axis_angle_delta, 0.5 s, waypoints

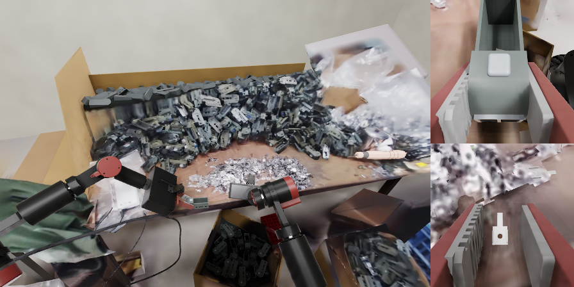R 606 -135 17, 69 -10 -72, -15 -99 -1, 20. L 542 79 23, 6 -77 -64, -100 -8 1, 25. Base. Camera 103 0 626, 79 -1 -61, 0 -100 1

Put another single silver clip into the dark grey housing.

right position: 0.0 0.0 -0.2; gripper: 1.7
left position: 0.0 0.0 0.0; rotation: 0.79 0.46 0.41 0.8; gripper: 1.9
base: 0.0 0.0 0.0
